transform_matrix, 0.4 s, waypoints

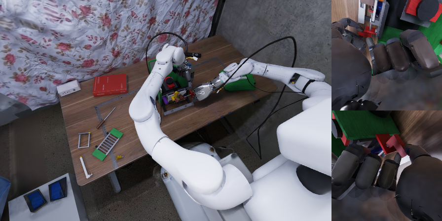R 502 -123 74, 62 -3 -79, -7 -100 -2, 11, tips -57 -151 228, -59 -172 227, -25 -142 141, -5 -144 132, 11 -151 128. L 526 -63 195, -38 26 -89, 73 -51 -46, 47, tips -75 136 217, -76 196 221, -35 149 126, -22 154 116, -3 163 109. Camera 30 341 963, 46 -23 -86, -45 -89 0
right matrix: 0.783 -0.071 0.618 0.502 -0.066 -0.997 -0.031 -0.123 0.618 -0.016 -0.786 0.074; gripper: 0.011; thumb: -0.057 -0.151 0.228; index: -0.059 -0.172 0.227; middle: -0.025 -0.142 0.141; ring: -0.005 -0.144 0.132; little: 0.011 -0.151 0.128
left matrix: 0.574 0.725 -0.381 0.526 0.819 -0.513 0.257 -0.063 -0.009 -0.459 -0.888 0.195; gripper: 0.047; thumb: -0.075 0.136 0.217; index: -0.076 0.196 0.221; middle: -0.035 0.149 0.126; ring: -0.022 0.154 0.116; little: -0.003 0.163 0.109

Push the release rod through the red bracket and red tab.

right matrix: 0.574 -0.068 0.816 0.505 -0.055 -0.997 -0.045 -0.121 0.817 -0.019 -0.576 0.065; gripper: 0.000; thumb: -0.058 -0.151 0.228
left matrix: 0.574 0.725 -0.380 0.526 0.819 -0.513 0.257 -0.063 -0.008 -0.459 -0.888 0.195; gripper: 0.050; index: -0.076 0.195 0.221
